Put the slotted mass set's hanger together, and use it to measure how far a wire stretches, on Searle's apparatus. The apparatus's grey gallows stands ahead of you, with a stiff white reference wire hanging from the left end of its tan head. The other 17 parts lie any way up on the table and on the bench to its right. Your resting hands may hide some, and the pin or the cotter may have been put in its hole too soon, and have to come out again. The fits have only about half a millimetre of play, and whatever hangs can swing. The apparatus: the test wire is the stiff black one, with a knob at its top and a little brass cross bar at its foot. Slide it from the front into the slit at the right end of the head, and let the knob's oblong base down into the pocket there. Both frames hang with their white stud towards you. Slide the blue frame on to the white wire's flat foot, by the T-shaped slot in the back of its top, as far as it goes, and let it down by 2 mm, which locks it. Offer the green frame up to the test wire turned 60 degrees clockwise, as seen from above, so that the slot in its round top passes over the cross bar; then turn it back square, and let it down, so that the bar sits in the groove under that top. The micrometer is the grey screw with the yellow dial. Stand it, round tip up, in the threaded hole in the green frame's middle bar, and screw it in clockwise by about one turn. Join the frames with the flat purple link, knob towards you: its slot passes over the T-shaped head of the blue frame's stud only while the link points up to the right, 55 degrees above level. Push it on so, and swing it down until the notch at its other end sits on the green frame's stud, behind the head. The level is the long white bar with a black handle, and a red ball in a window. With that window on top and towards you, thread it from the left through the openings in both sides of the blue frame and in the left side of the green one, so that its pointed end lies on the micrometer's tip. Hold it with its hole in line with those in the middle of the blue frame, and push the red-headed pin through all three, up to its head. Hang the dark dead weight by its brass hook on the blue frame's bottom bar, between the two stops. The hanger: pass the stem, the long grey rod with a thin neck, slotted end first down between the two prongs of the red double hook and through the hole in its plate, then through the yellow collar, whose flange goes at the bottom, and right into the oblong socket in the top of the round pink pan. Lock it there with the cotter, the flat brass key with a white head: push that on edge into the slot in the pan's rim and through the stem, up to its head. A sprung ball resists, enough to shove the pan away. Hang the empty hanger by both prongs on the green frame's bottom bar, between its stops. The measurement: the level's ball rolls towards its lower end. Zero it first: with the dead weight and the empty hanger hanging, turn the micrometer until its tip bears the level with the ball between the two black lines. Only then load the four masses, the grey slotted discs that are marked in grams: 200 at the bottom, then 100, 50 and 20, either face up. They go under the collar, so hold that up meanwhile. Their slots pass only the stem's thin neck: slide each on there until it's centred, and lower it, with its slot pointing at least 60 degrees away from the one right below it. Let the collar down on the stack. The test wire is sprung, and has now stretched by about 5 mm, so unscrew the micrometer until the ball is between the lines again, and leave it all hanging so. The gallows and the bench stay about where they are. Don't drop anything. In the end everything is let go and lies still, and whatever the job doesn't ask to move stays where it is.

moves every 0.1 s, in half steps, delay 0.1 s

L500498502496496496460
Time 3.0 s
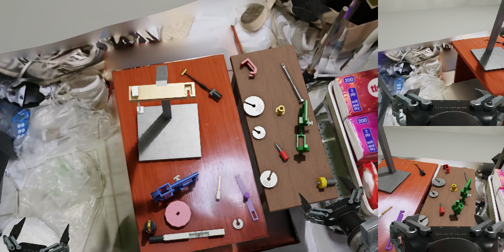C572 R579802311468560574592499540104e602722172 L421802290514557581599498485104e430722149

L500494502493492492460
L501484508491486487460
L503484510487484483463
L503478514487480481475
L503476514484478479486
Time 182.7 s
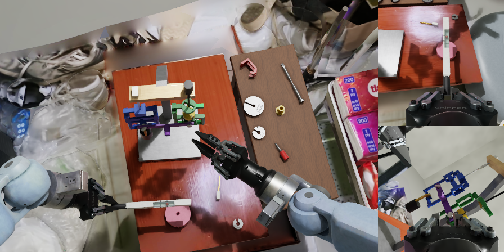C572 R506778333419505558527414544026e630723249 L458809297549587497505494400013e375707231

R506498502488502507500 L466470531
R510500503483506509500 L460462531e498494498
R510500501479506512500 L447454546e498492500
R504500498486504507500 L466470533
R506500500488504507500e503500486 L466472531
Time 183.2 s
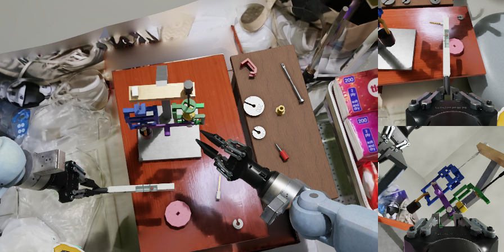C572 R508778334421507561536425555026e631722248 L448800306549587497505494400013e374704232

R510500501483506509500 L462462535
R510500503479506512500 L451454548
R504498500486504507500 L466468533
R506498500488504507500 L466470531502496498490
R510500501483506509500 L460462535
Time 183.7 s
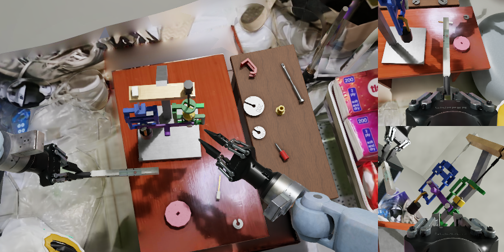C572 R510778334423510563543436563026e632721246 L440792312549587497505494400013e373702234

R512500503479506512500 L449454546
R504498500486502507500 L468468534
R504498500488504507500 L472468532504498498490
R508498503483506509500 L464462535
R510500501479506512500 L451454546504498498490
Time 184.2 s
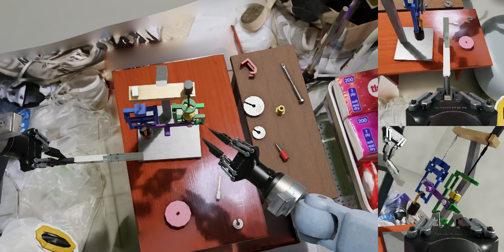C572 R512779335425514565551450570026e633719245 L431784320550587498506495400013e373700236

R506498502486504507500 L468468534
R506498500488504507500 L470470532504498498490e497480514
R510500501483506509500 L465464537504498498490e497476518
R510500501479506512500 L449456546504496500490
R504498500486502507500 L466470531
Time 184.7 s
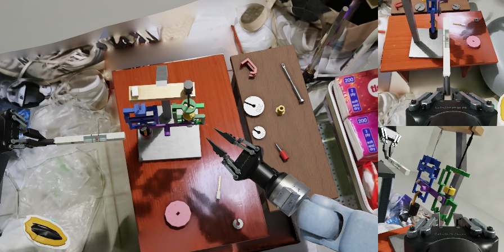C572 R515779335427518566559466574026e635717245 L421775329551586501507497400013e373696240

R508498501483504509500 L478470532504498498490
R512500503475508514500e505492490 L482466533
R508498501483506509500e503496490 L484470529e501480518
R508500501481506509500 L509484517e499478510
R510500505475508514500 L525496506
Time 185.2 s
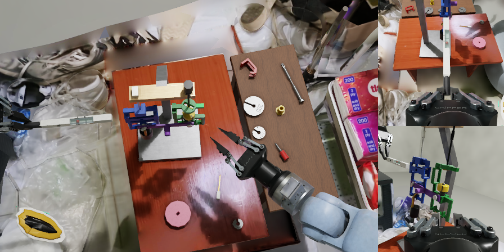C572 R517780336429523566565485575026e636715244 L416769336552586504508499400013e374694244

R508498503483506509500 L524496502
R496502506492502505500 L514496503
R489504511 L506498504
R489504515 L504498502e496482500
R491504515498502500500 L504498502e496478500
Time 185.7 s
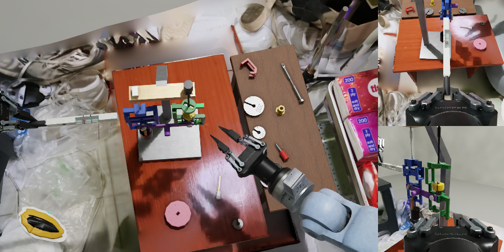C572 R517780337429526566568497574026e636715244 L419769336552586504508499400013e374693245

R491506513 L498498500
R491502515498500502500
R493504515
R499502510 L500496502
Le498490498
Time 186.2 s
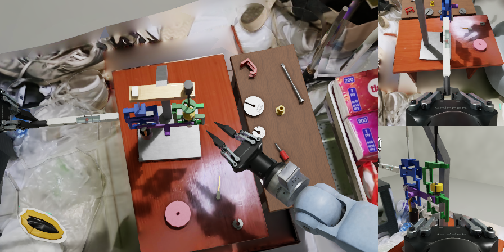C572 R515781340429527566568499573026e634717245 L419769336551586503508499400013e374690245

Le498490498
hold
hold
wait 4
R493504509
R483506517
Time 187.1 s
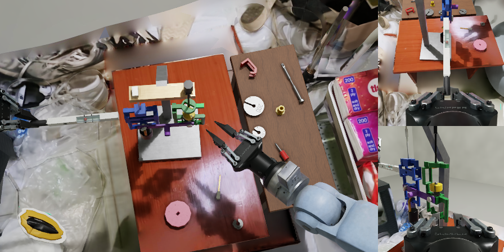C572 R515781340429527566568499573026e634718245 L419768336552586504508499400013e373689245

R487504513
R491504509
R489506511498500498500
R487504511
R492500507
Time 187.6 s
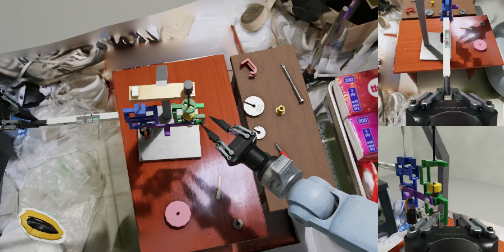C572 R512782344430528566568499573026e631722247 L419768336552586504508499400013e373689245

R492504505
R490504507
R489504509
R490506507
R494504502
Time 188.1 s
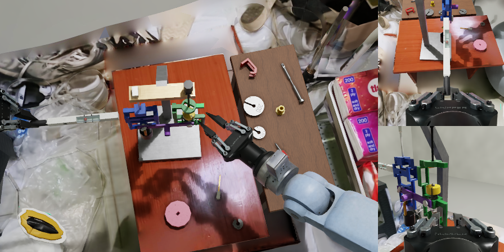C572 R510783346430527566568499573026e630724248 L419768336552586504508499400013e373689245

R496504498
R498502498
R498502496
R498502496
R498502496
R498502496
R498502496
hold
R500500498500500500484
R500500500500500500484
R500500500500500500488
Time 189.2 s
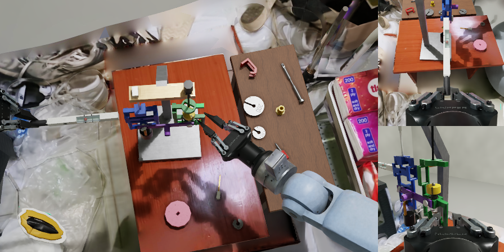C572 R509783347430528566568499573018e629724248 L419768336552586504508499400013e373689245

hold
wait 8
L504500500
L510498499
L514498499
L516498499
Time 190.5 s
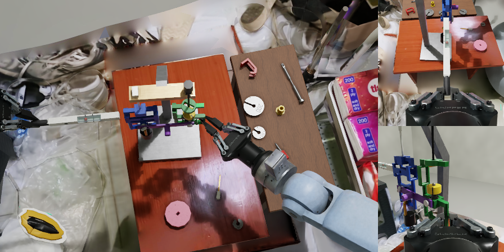C572 R509783347430528566568499573010e629724248 L420768336552586504508499400013e373689245

L512498499
L506498500e498490498
Le498490498
hold
hold
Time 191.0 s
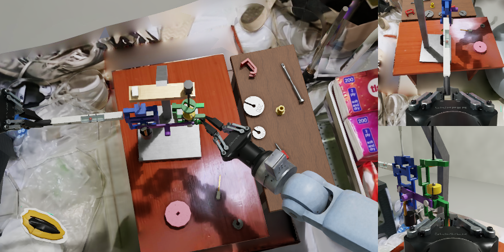C572 R509783347430528566568499573010e629724248 L422768336552586504508499400013e373688246

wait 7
L504500500
L510500499
L512500499
L512502499
L512502499
L514502499e498488502
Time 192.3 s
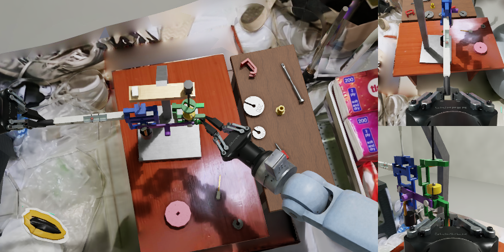C572 R509783347430528566568499573010e629724248 L424768336552586504508500400013e373688246

L510502499e498488502
hold
hold
hold
L508498501
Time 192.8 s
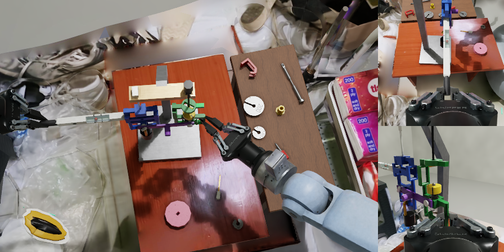C572 R509783347430528566568499573010e629724248 L425768336552586504508499400013e373686246

L514498501
L516500501
L516500501
L516500501
L514500501
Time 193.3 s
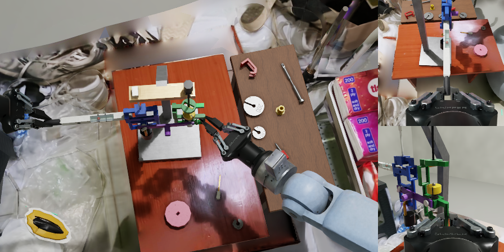C572 R509783347430528566568499573010e629724248 L427768336551586504508499400013e373686247

L514500501
L516500501e500488504
L516500501e500486504
L512500501
L514500501
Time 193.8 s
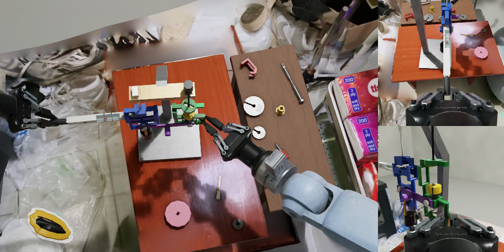C572 R509783347430528566568499573010e629724248 L431768337552586504508499400013e374685248

L514500501
L514500501
L516500501
L516500501
L516500501
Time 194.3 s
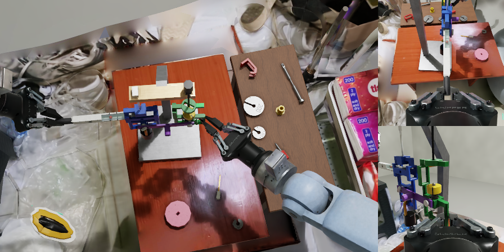C572 R509783347430528566568499573010e629724248 L434768337552586504508499400013e374685249

L516500501
L514498501e500490502
L514498501e500488504
L514500501
L514500501
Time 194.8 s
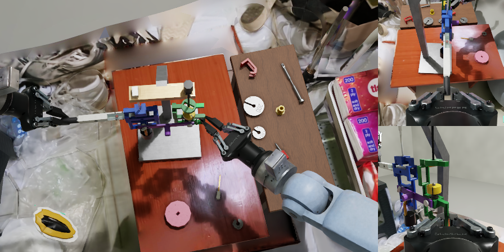C572 R509783347430528566568499573010e629724248 L437768338552586504508499400013e374684250

L514500501
L516500501
L514500501
L514500501
L516500501
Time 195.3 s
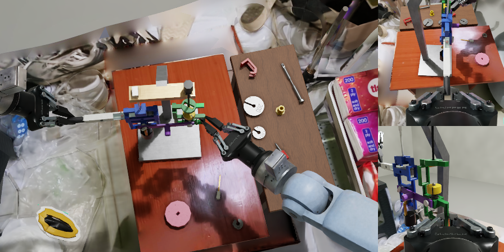C572 R509783347430528566568499573010e629724248 L440768338552586504508499400013e375684251

L516500501
L514500501
L516500501
L514500501
L516500499
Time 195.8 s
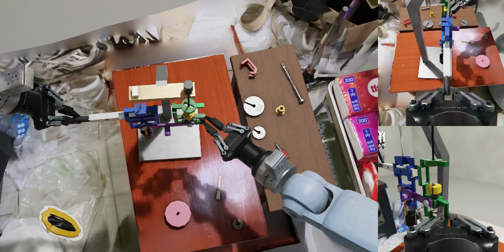C572 R509783347430528566568499573010e629724248 L443768338551586504508499400013e375684252

L516498501
L516498501
L514500501
L516500501
L514498501
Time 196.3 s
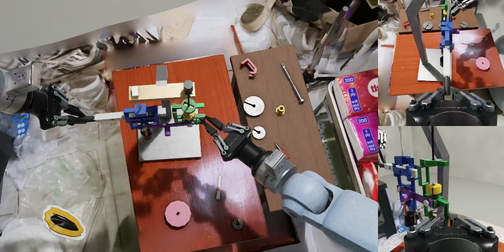C572 R509783347430528566568499573010e629724248 L446768338551586504508499400013e376685253

L510498501
L504500500
hold
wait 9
L504500502502498500490
L508500501
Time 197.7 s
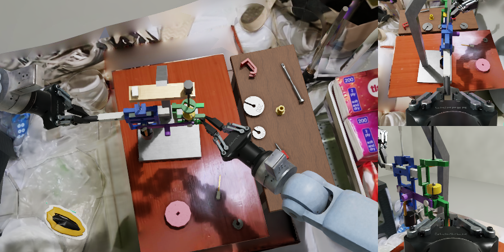C572 R509783346430528566568499573010e629724248 L448768338552586504508500400013e376685254

L504500498
hold
hold
hold
hold
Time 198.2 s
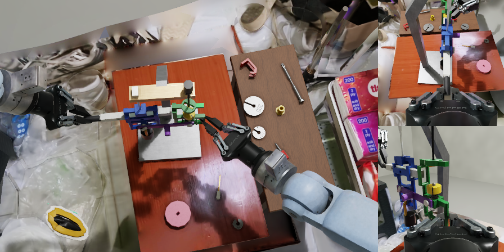C572 R509783346430528566568499573010e629724248 L449768338552586505509500400013e376685254

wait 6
L506500502
L512500501
L514498501
L516498501
L518500503
L516500503
L516498501
